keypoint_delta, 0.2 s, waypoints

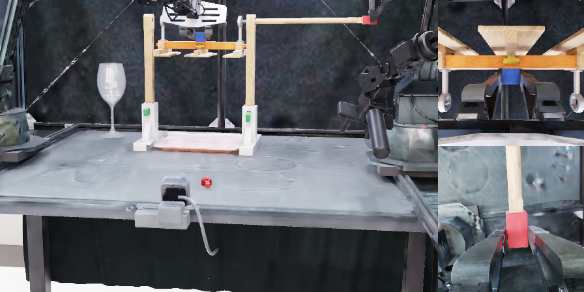R 363 -10 1562, -31 95 6, 19 0 98, 19. L -46 37 1627, 14 44 89, -99 0 15, 24. Camera 321, 0 19 98, 100 -1 0

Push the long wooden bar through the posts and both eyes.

R507501499501498519494498482 L500500500523499496476499504
